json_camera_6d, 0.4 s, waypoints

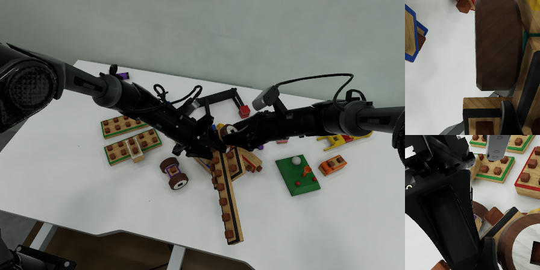R 75 -5 597, -83 12 55, 46 -43 78, 61. L 33 38 585, 81 50 29, 56 -53 -64, 31. Camera 643, 0 -57 -82
{"right": {"position": [0.075, -0.005, 0.597], "rotation": [-0.329, -0.894, -0.305, 0.457, -0.433, 0.777], "gripper": 0.061}, "left": {"position": [0.033, 0.038, 0.585], "rotation": [0.170, -0.686, 0.707, 0.556, -0.526, -0.644], "gripper": 0.031}}

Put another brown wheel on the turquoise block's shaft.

{"right": {"position": [0.109, -0.006, 0.577], "rotation": [-0.326, -0.894, -0.307, 0.457, -0.433, 0.777], "gripper": 0.061}, "left": {"position": [0.001, 0.027, 0.585], "rotation": [0.168, -0.682, 0.712, 0.559, -0.529, -0.638], "gripper": 0.000}}
